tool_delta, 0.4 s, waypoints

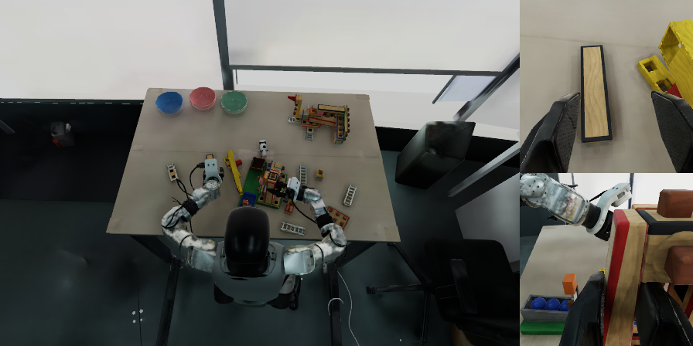R 60 996 481, -97 0 26, 26 0 97, 20. L -171 1061 601, -8 50 86, 99 -2 10, 52. Camera 1139, 2 88 48, 100 -2 0

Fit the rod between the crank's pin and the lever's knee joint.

R500500500500500500480 L489485517507501500501
